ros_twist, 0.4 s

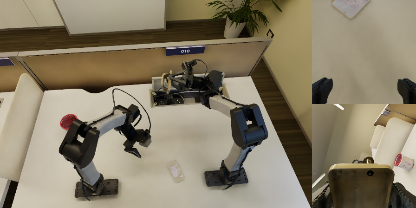R 383 -69 322, 15 98 13, 34 7 -94, 52. L 148 82 84, -49 -45 -75, -81 55 20, 67. Camera -153 32 969, 53 -3 -84, -8 -100 -1

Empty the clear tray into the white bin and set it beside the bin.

right_twist: {linear: {x: 0.000, y: 0.000, z: 0.000}, angular: {x: 0.00, y: 0.00, z: 0.00}}
right_gripper: {position: 0.010}
left_twist: {linear: {x: -0.042, y: -0.093, z: -0.024}, angular: {x: -0.14, y: -0.02, z: -0.44}}
left_gripper: {position: 0.072}
